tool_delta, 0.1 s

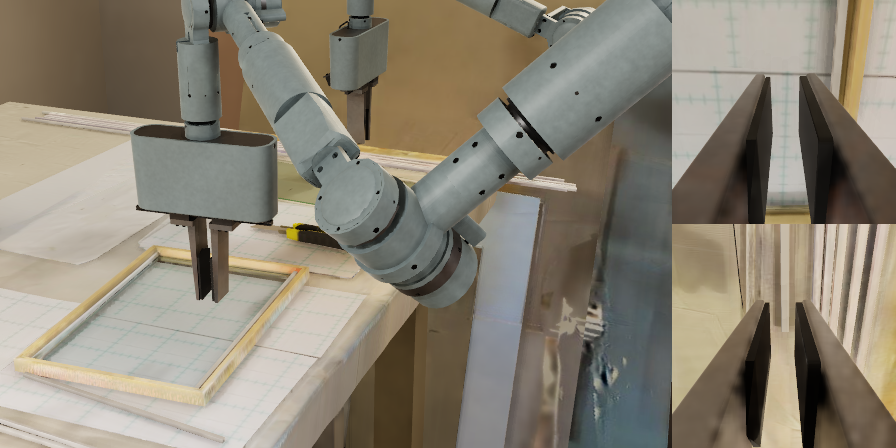R 37 513 1623, 0 100 0, 40 0 92, 11. L -137 505 1040, 1 100 0, 95 -1 -31, 12. Camera 573, 0 38 92, 100 0 0

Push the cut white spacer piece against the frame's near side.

R490500470500501500499 L479488465500501499499
